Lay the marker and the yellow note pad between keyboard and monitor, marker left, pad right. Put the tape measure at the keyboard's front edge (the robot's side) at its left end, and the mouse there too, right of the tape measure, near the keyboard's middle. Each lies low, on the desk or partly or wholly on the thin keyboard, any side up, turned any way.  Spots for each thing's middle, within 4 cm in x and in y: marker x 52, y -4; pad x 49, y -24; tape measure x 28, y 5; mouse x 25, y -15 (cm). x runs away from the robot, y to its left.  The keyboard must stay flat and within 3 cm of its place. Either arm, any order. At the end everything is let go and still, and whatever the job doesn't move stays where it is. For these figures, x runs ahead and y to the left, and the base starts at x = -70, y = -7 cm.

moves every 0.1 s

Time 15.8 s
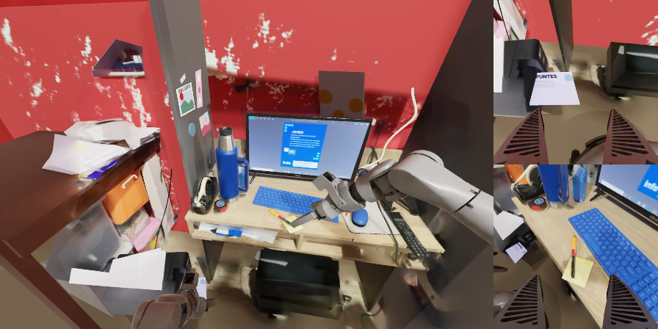C533 R554643386461581543574500567119e615580277 L455718348502588547600500496119e440610234 E500533

B522505502
B522505502
B522505502
B522505502
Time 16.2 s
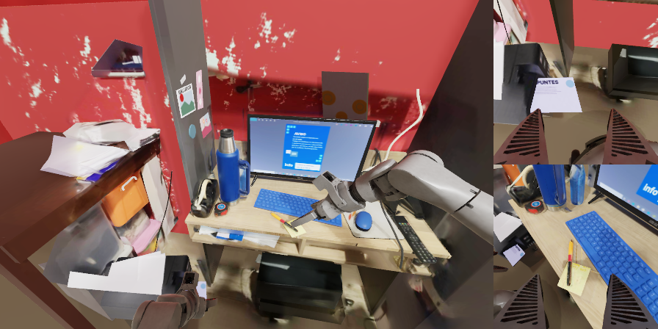C532 R551645382461581543574500567119e611582273 L452721344502588547600500496119e437612230 E500533

B522505502
B522505502
B522505503
B522505502
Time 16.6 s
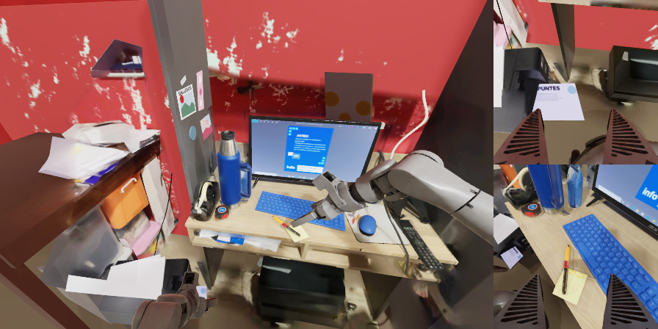C532 R552642385461581543573500568119e614579276 L454717346501588547600500497119e440609231 E500533

B522505502
B522505502
B522505502
B522505502
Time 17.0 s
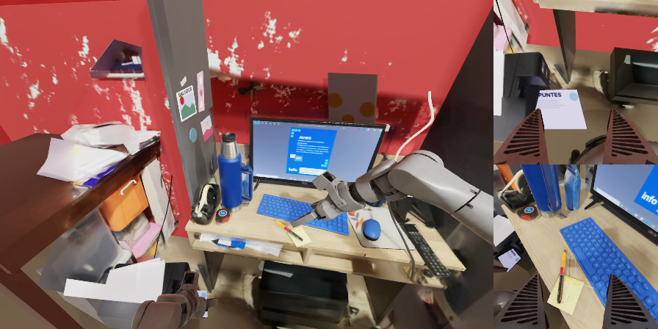C532 R551643383461581543574500568119e612581274 L452719344501588547600500496119e438610230 E500533

B522505503
B522505503
B522505502
B522505502
